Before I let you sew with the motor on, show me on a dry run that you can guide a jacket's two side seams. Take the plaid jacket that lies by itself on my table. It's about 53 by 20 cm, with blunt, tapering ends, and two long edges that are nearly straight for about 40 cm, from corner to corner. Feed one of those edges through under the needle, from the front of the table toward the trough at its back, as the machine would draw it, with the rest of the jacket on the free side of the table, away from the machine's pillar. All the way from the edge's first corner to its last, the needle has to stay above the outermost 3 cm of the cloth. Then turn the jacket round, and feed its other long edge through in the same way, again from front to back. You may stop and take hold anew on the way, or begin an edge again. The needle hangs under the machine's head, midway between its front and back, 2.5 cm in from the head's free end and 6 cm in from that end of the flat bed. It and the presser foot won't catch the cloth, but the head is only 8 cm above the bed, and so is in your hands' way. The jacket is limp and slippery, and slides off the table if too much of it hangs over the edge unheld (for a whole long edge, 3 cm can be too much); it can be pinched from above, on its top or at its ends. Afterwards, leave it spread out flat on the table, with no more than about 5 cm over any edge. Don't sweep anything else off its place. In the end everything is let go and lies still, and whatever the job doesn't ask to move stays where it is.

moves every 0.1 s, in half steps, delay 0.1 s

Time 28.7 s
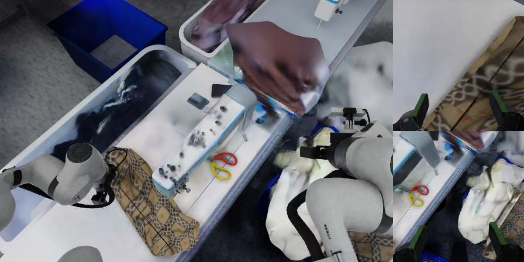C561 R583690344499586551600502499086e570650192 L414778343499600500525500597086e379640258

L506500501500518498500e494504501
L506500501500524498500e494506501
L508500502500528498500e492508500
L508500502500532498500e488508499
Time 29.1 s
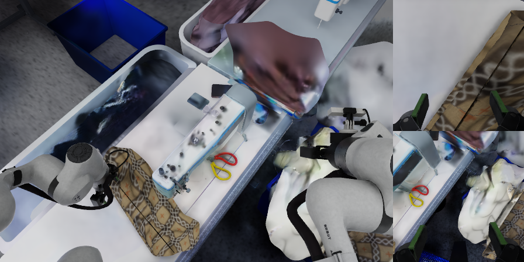C561 R583690344499586551600502499086e570650192 L415778343499600500534500594086e379640258

L507498504500534498500e486510499
L510498502500538498500e484514498
L510498502499542498500e482516498
L510500502499544498500e478518497
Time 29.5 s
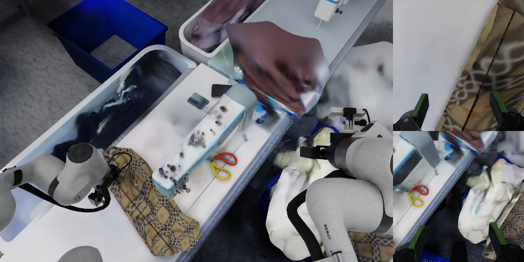C561 R583690344499586551600502499086e570650192 L415778343499600500550500587086e379640258

L510500500499548498500e474520498
L512500501499550498500e472524497
L512500501497554497500e470524497
L513500499497556497500e470526497
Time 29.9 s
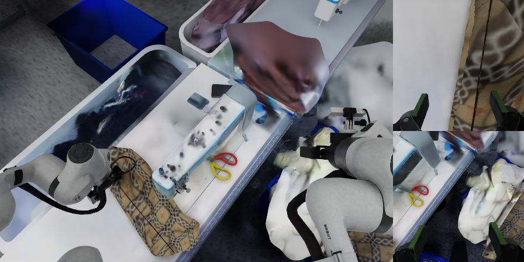C561 R583690344499586551600502499086e570650192 L416778343499600501569500572086e378640258

L512500501497558497500e467528498
L510500500497560497500e467528498
L510500502497562497500e467530498
L510500502497566497500e467530498
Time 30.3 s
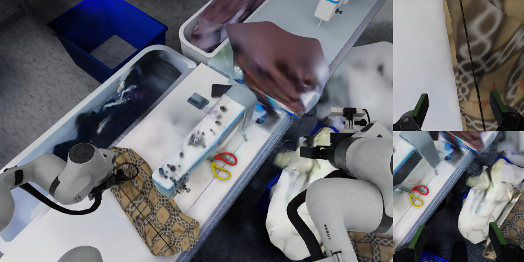C561 R583690344499586551600502499086e570650192 L417778343500600501587500549086e377642258

L509498504496568499500e467532500
L509498504496568499500e465532500
L509498506498570500500e465532500
L508498508499572498500e465534500
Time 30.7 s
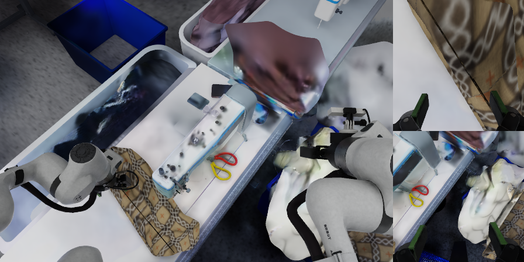C561 R583690344499586551600502499086e570650192 L418778343500600500599500517086e375643258

L506498508497574497500e465534500
L506498508497574497500e465536500
L506498508497576497500e465536500
L509498506499576498500e465536500
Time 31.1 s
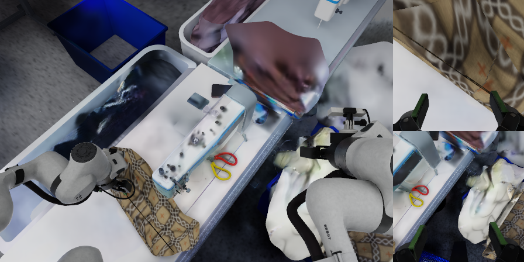C561 R583690344499586551600502499086e570650192 L419778343501600500598499480086e373645257

L509498506499578498500e465536500
L507498506496578499500e467538502
L507498506496580499500e467538502
L506498508496580499500e466538504
